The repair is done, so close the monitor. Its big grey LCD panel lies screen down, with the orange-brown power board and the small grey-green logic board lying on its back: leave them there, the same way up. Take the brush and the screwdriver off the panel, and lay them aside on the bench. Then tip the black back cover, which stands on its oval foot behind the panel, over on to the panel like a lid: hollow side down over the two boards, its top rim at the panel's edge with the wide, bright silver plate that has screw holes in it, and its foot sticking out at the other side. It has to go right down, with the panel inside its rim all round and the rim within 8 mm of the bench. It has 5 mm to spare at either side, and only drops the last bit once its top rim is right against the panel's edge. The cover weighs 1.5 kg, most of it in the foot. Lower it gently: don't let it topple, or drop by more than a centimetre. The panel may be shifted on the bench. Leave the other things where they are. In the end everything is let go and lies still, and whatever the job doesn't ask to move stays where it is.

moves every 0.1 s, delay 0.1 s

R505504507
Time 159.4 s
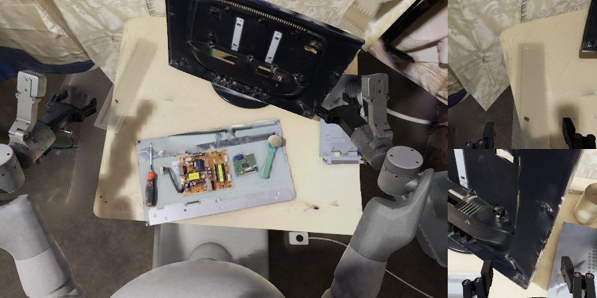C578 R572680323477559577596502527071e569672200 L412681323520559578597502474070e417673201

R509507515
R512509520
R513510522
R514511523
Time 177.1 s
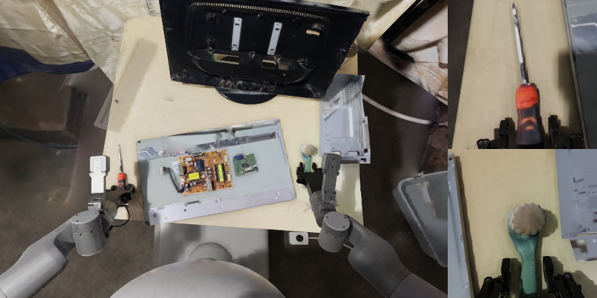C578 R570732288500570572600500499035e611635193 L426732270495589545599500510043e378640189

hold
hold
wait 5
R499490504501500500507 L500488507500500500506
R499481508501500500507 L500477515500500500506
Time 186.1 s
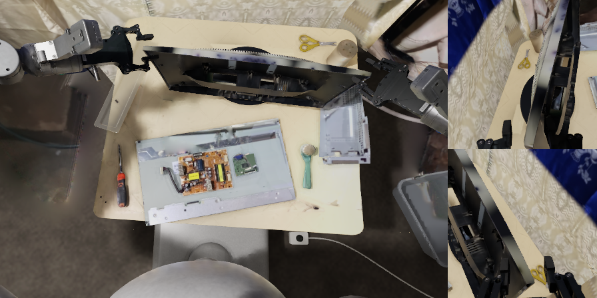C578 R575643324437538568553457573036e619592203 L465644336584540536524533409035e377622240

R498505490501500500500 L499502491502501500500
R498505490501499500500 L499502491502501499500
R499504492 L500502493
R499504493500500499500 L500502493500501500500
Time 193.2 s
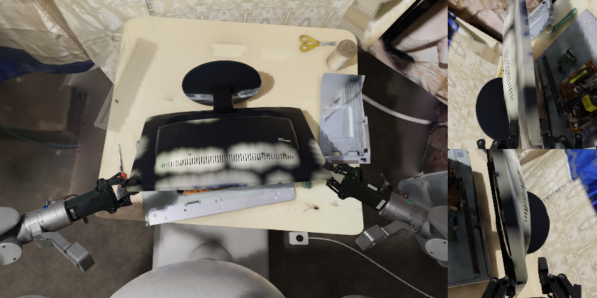C578 R563674276419525553511418556023e619591199 L452674267586528542506577436022e367595199

R497509498503496497490 L498509487504499500490
R497510498502496497490 L498510487504498500490
R497511498502496497490 L498511487504498501490
R497512498503496496490 L497512487504498501490
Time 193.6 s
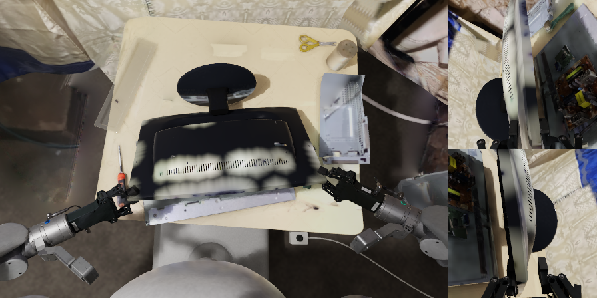C578 R561679274417528549504416554023e619593200 L451679261585526547507581442022e367596200

R497512498503496496490 L497513487505498501490
R497512498503496497490 L497514487505497501490
R497513498503496497490 L497515487505497502490
R497514497503496496490 L497516487505497502490
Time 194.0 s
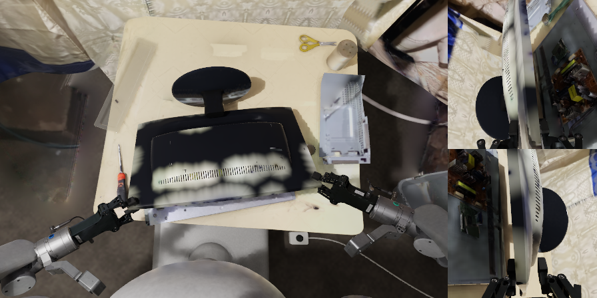C578 R559685272416531544495414551022e620596202 L450685256582524552508585448022e366599201

R498514497503497496490 L497516487505498502490
R498516497504498497490 L497518487505498502490
R499517497504498497490 L496519487505498502490
R499519496505498497490 L496521487505499502490
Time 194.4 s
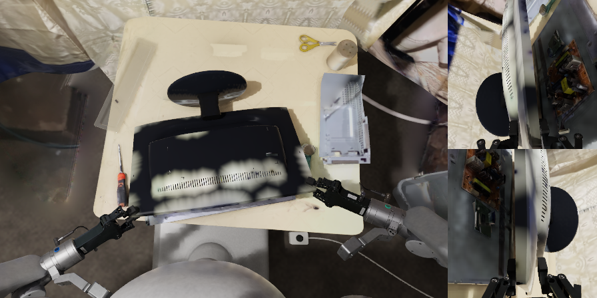C578 R558692269416533542489413547022e620600204 L449691251579522557507589456022e366605203

R500520496506499498490 L496522487506499502490
R501522495506500498490 L497524487506499503490
R502523494506500498490 L497526488506499503490
R502522494506500499490 L498525489506500503490
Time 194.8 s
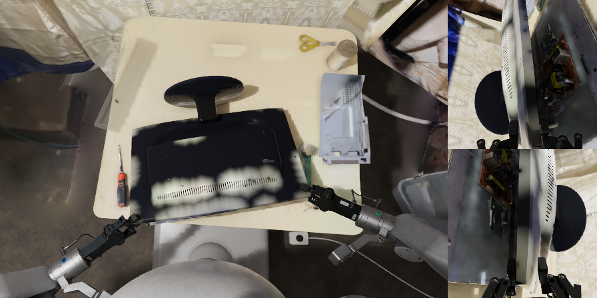C578 R557699266416533543486410541022e620604207 L448698247577519561506593464022e366613205

R503520496506501499490 L499523490505500503490
R503514499504501499490 L500516493503500502490
R503511500504500499490 L500514494503500502490
R502509500504500500490 L500513495503500502490
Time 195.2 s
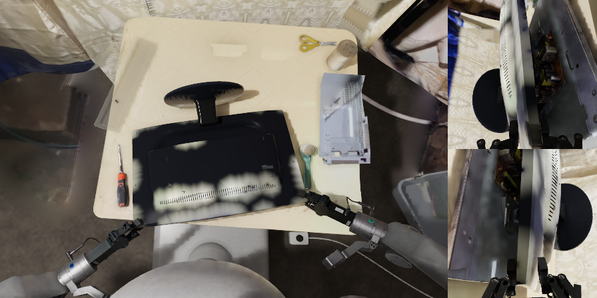C578 R557708263416531545484407534022e619611210 L448707244576516563504596472022e368623206

R502508500504501500490 L500512495502501502490
R502506501 L500509496502501501490
R501505501502500500490 L500507497e502507494
R501504502503500500490 L500506497502500501490e502506493
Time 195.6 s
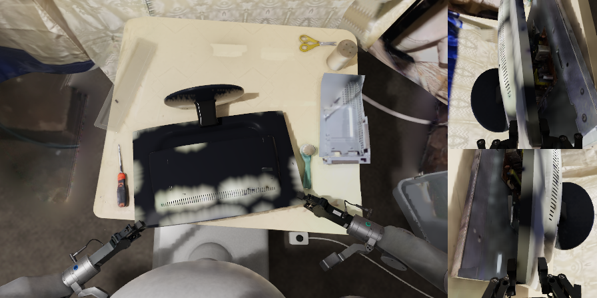C578 R557712262417530547484406531022e619615211 L448711243576515564502597475022e370627206

R501504502 L500506497
R501504502503500500490 L500507497502501501490
R501504502 L500507498
R501502502 L500504499
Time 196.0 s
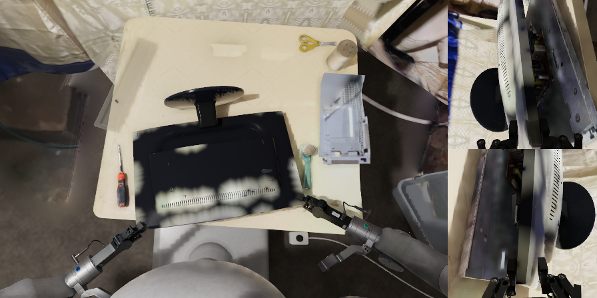C578 R557714261417529548484406529022e618617212 L448713242575514564501597477022e371630205

R501499503
R501498503
R501498503
R501498503
R501498503
R501498503
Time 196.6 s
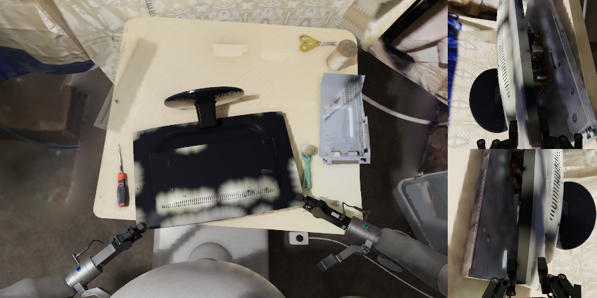C578 R557715261417529548484405528022e618618212 L448714242575514564501597477022e371631205

R501498503
R501498503
R500498503
R500498503
R500498502
R500498502
R500499502
R500499502
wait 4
R500500502501501500490 L500500500501500500490
R500501503502502500490 L500501500502501501490
R500503504
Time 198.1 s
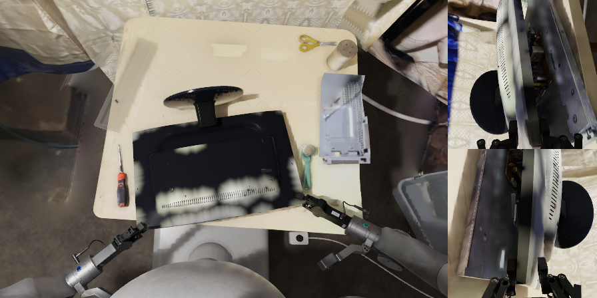C578 R557714262417528549484405527022e618618212 L449714242576514564501598478023e371631205

R500504504501499500490 L500502500501499500490
R500505505 L501502500
R500506504 L501503500501498501490
R500504502499499498514 L500501500499498503514
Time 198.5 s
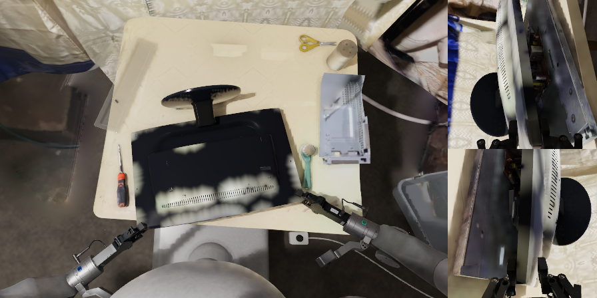C578 R557715264417526549485404525022e618620213 L449715242576513564500598479023e371632205

R499502500499499497510 L500500501498499504509
R499501498498499495518 L501499502497499506517
R500504496496499494510 L503498503496498506510
R500503496496499493516 L503497504495497507516
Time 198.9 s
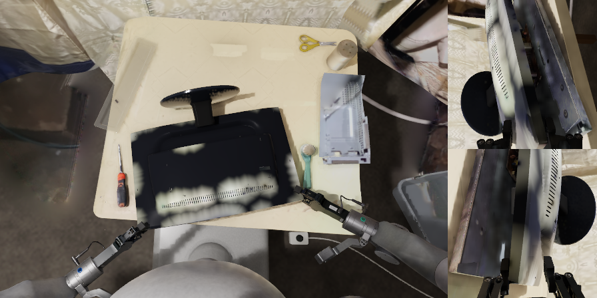C578 R556715266418531549480405526038e618618213 L448716242573523565492597475037e370628204

R499503495495499492511 L503499504494497508511
R499503496495499492516 L504498504493497508517
R499504496496499492511 L504499505493497508512
R498505497496499492517 L504499505494497507517
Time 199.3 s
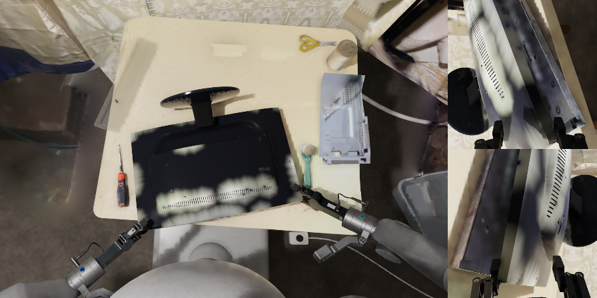C578 R556715267422541546470410531056e619613211 L449717242566539564481591464056e368622204

R498505497496499493512 L504499506495497506511
R499507496497499494507 L504501505496498505507
R500509495497499494500 L504503504497498505500
R501510494498499496500 L503504503498498504500
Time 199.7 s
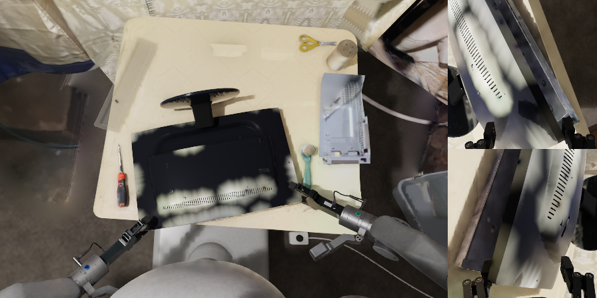C578 R555717267425549544463413533070e620610210 L449718243560550563474586457070e367619204

R501509495 L504503503
R503511492 L502504501
R505511488 L501505499
R507513487 L500505498
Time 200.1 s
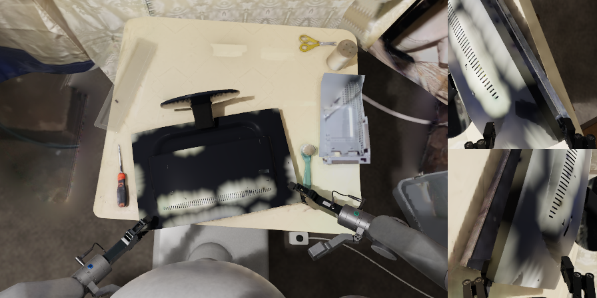C578 R555718267426551544461414533070e619611210 L449721243557554562471584454070e368620204

R507514487498499498500 L500506497
R505514488498499498500 L501506497
R505513489 L501506498
R506511487 L499503495
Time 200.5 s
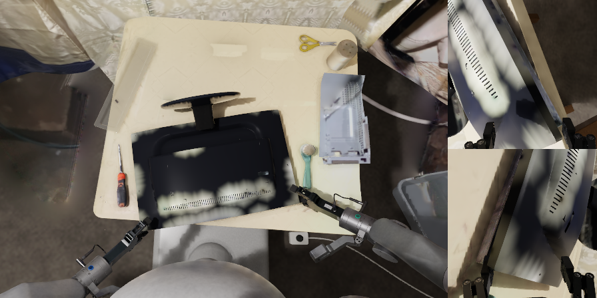C578 R557722265426551544460414533070e619612211 L449724242557553563471584455070e368622204

R509508485 L498501493
R506505481 L499498490
R503502479 L499495490
R496498479 L506491493
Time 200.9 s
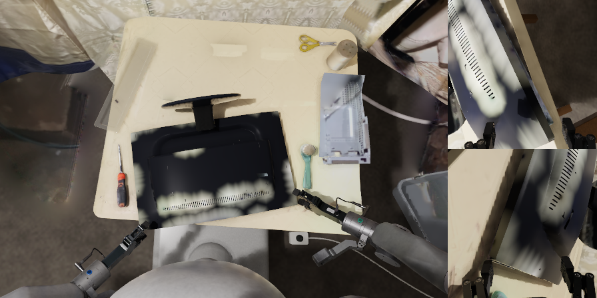C578 R559722262426551544460414533070e619612210 L448724239557553563471584455070e368622204

R491496481 L511489497
R491498486 L511491500
R494500489 L507494501
R495500492 L506495502
